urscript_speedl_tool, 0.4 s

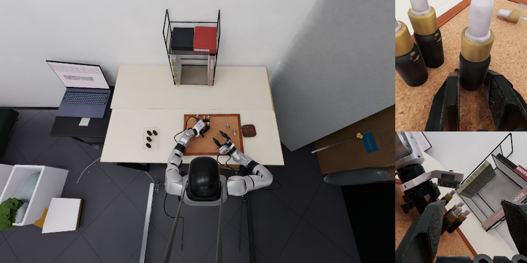R 107 906 319, -69 -15 71, 58 -69 43, 56. L 56 1017 420, 77 41 49, 55 -5 -83, 22. Camera 1045, -1 93 36, 100 1 0

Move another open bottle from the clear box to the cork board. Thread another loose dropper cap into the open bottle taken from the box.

speedl(in_tool([-0.039, 0.022, -0.018, 0.39, 0.07, -0.43]), a=5) # right
rq_move(76) # right
speedl(in_tool([0.000, 0.004, -0.014, 0.02, 0.00, -0.01]), a=5) # left
rq_move(154) # left
